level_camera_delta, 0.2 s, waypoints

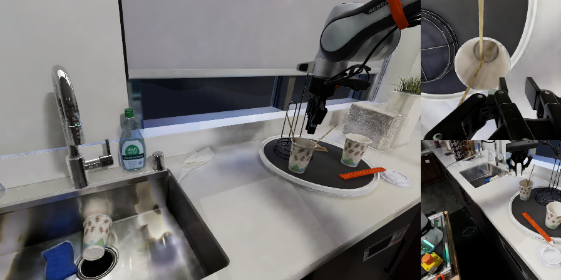R 341 241 662, -1 100 3, -23 3 -97, 28. Camera 446, 2 41 91, 100 -6 0

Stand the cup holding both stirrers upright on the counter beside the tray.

R502572502508501496495
